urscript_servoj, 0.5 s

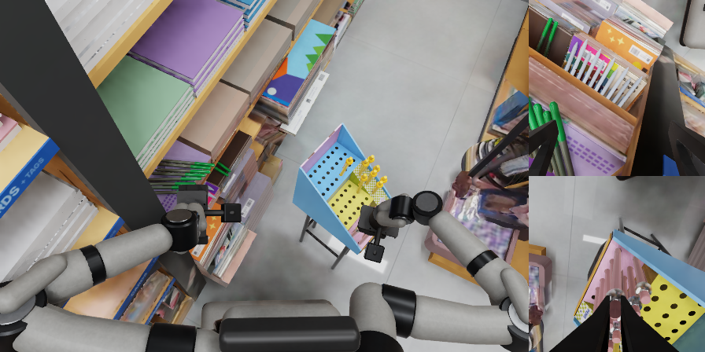R joints 37 98 40 -135 -20 -43 -68, 305 -276 146, -1 0 -100, 30 95 0, 8. L joints -94 75 -101 -141 16 52 -34, 304 186 297, 29 2 -96, -96 0 -29, 89. Camera -43 41 1259, 42 -2 -91, -2 -100 1
servoj([0.6484, 1.7101, 0.6918, -2.3500, -0.3450, -0.7569, -1.1946]) # right
rq_move(232) # right
servoj([-1.6372, 1.3164, -1.7634, -2.4585, 0.2775, 0.9041, -0.5875]) # left
rq_move(2) # left

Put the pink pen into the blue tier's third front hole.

servoj([0.5832, 1.4947, 0.9683, -2.3689, 0.1640, -0.8385, -1.7308]) # right
rq_move(255) # right
